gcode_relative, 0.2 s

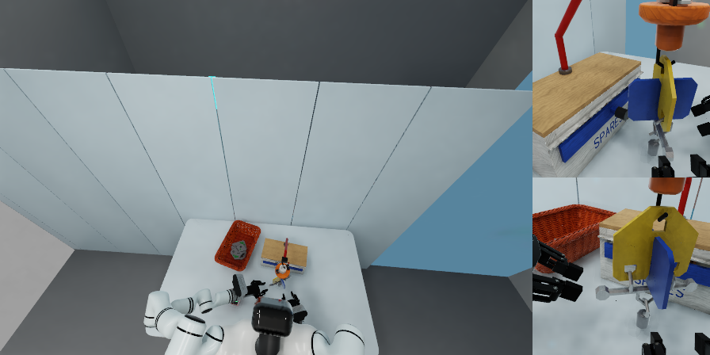R 242 -110 90, 80 23 -55, 28 -96 2, 40. L 268 22 119, 36 -77 -52, -90 -43 1, 29. Camera -67 14 1340, 68 2 -73, 5 -100 2

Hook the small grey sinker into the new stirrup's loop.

T1 G91 G1 X0.2 Y-0.3 Z0.0 A0.0 B0.0 C0.0 S40.3
T2 G91 G1 X-4.4 Y10.4 Z6.7 A0.0 B0.0 C0.0 S30.2
